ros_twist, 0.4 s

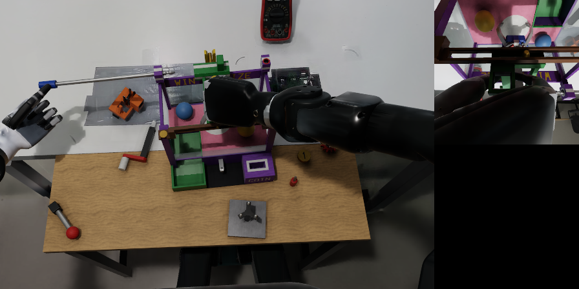R 533 -15 192, 59 3 -81, -6 100 0, 15, tips -6 92 167, -6 133 176, -16 97 119, -34 98 119, -51 98 109. L 589 331 193, 51 -74 44, 71 7 -71, 15, tips -14 97 169, -14 140 176, 1 103 122, 22 107 121, 38 110 118. Camera 149 -7 872, 40 1 -92, -3 -100 -3

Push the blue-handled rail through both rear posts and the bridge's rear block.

right_twist: {linear: {x: 0.000, y: 0.000, z: 0.000}, angular: {x: 0.00, y: 0.00, z: 0.00}}
right_gripper: {position: 0.000}
right_thumb: {thumb_x: 0.000, thumb_y: 0.000, thumb_z: 0.000}
right_index: {index_x: 0.000, index_y: 0.000, index_z: 0.000}
right_middle: {middle_x: 0.000, middle_y: 0.000, middle_z: 0.000}
right_ring: {ring_x: 0.000, ring_y: 0.000, ring_z: 0.000}
right_little: {little_x: 0.000, little_y: 0.000, little_z: 0.000}
left_twist: {linear: {x: 0.003, y: -0.023, z: 0.001}, angular: {x: 0.00, y: 0.00, z: 0.00}}
left_gripper: {position: 0.000}
left_thumb: {thumb_x: 0.000, thumb_y: 0.000, thumb_z: 0.000}
left_index: {index_x: 0.000, index_y: 0.000, index_z: 0.000}
left_middle: {middle_x: 0.000, middle_y: 0.000, middle_z: 0.000}
left_ring: {ring_x: 0.000, ring_y: 0.000, ring_z: 0.000}
left_little: {little_x: 0.000, little_y: 0.000, little_z: 0.000}
